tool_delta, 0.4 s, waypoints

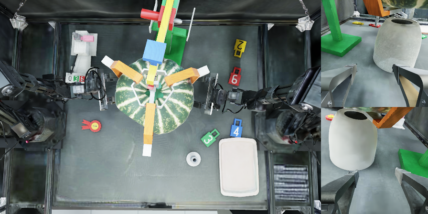R 98 790 134, -96 22 18, 13 -22 97, 61. L -128 798 144, 96 25 12, 14 -5 -99, 60. Camera 853, 0 100 9, 100 0 0

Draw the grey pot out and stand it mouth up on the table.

R492452535520503522501 L493554532483507509501
